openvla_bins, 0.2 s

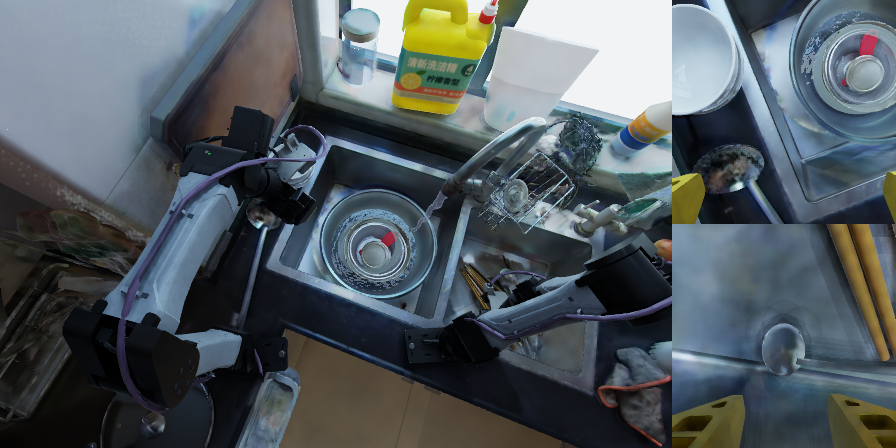R 408 296 858, -1 64 77, 100 7 -4, 42. L -97 -64 668, 29 6 95, 74 62 -26, 94. Camera 969, -1 -37 -93

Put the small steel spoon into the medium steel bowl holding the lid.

129 129 133 135 130 131 113 128 128 128 128 128 128 254
